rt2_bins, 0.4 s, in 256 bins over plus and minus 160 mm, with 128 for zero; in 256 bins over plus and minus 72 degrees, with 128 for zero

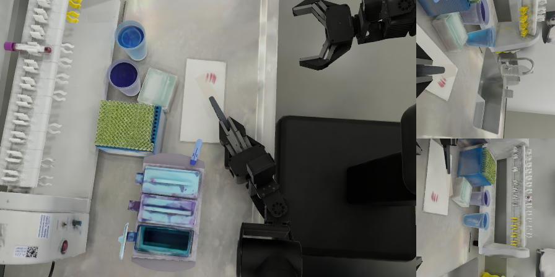R 255 -229 132, 96 13 -25, 13 -99 -1, 107. L 373 -45 71, 48 -85 -22, -87 -49 -1, 13. Camera 405 140 879, 1 -19 -98, -100 -6 0

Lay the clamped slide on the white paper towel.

0 128 128 128 128 128 128 0 128 127 115 128 128 129 230
